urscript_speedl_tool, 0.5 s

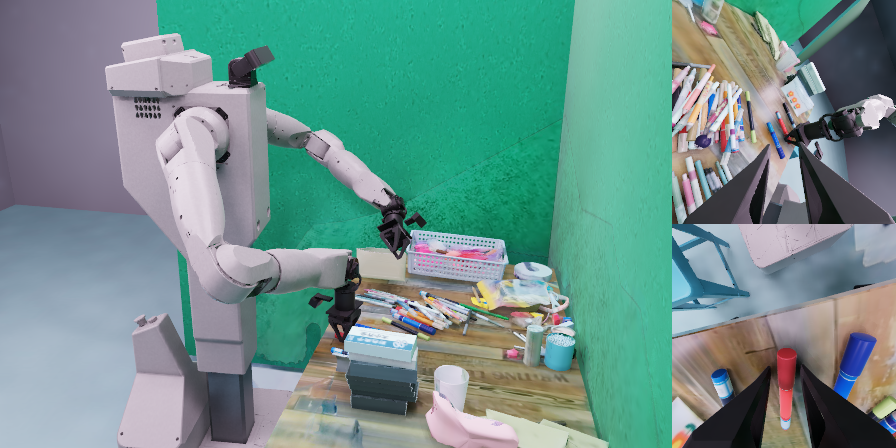R 24 883 1510, 0 100 0, 47 0 88, 36. L 181 710 1697, -2 38 -92, -60 -75 -30, 33. Base. Head 0 60. Camera 898, 0 34 94, 100 0 0

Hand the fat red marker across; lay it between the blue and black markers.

speedl(in_tool([0.010, 0.003, -0.114, 0.00, 0.02, -0.01]), a=5) # right
rq_move(151) # right
speedl(in_tool([0.000, 0.000, 0.000, 0.00, 0.00, 0.00]), a=5) # left
rq_move(159) # left
set_base([0.000, 0.000, 0.000])
set_head([0.00, 0.00])
